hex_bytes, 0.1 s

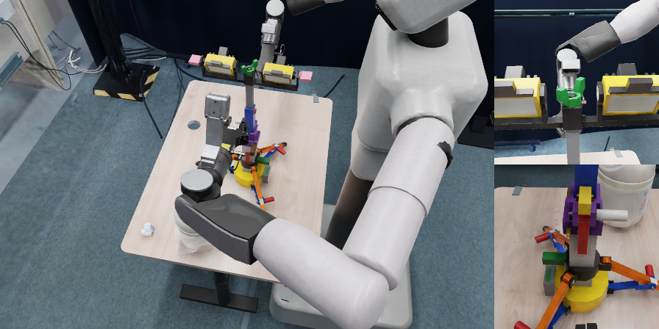R 50 870 968, -17 50 -85, -98 0 20, 0. L -25 685 635, 23 26 94, 97 -1 -24, 27. Camera 1121, 0 80 60, 100 0 0

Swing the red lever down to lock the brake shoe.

800800800800800800FFF8057FE7DD8008008009D6
